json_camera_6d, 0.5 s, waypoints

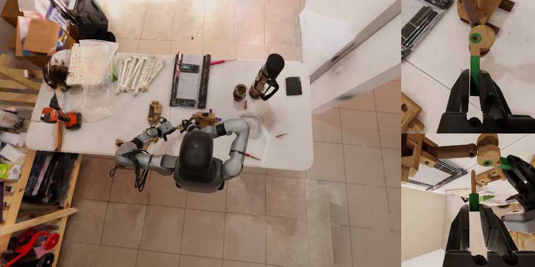R -91 -64 913, -49 -45 75, -77 63 -13, 13. L -164 -24 1001, 64 -17 75, 42 89 -16, 11. Camera 1044, -1 -21 -98
{"right": {"position": [-0.091, -0.064, 0.913], "rotation": [0.413, 0.635, 0.653, -0.767, 0.629, -0.126], "gripper": 0.013}, "left": {"position": [-0.164, -0.024, 1.001], "rotation": [0.643, -0.423, -0.638, 0.425, 0.891, -0.162], "gripper": 0.011}}

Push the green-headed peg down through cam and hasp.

{"right": {"position": [-0.091, -0.064, 0.913], "rotation": [0.414, 0.635, 0.652, -0.767, 0.629, -0.125], "gripper": 0.000}, "left": {"position": [-0.157, -0.026, 1.002], "rotation": [0.644, -0.416, -0.642, 0.414, 0.895, -0.165], "gripper": 0.000}}
